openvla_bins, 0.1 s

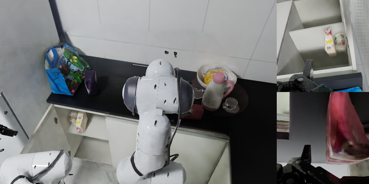R 286 93 1292, 81 41 41, 0 -71 71, 88. L -604 180 1078, 19 31 93, -92 -28 29, 88. Camera 1058, 0 -70 -71

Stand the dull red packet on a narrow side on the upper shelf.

129 129 129 128 128 128 255 128 128 128 128 128 128 255
